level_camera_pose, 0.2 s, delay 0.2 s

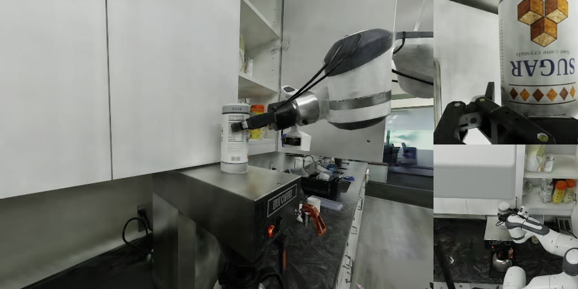R 40 -13 439, -96 28 7, -8 -1 -100, 88. Camera 551, 0 7 100, 100 -1 0
R510497360404528507492499400088

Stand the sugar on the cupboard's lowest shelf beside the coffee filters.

R510497360404528508492499400084
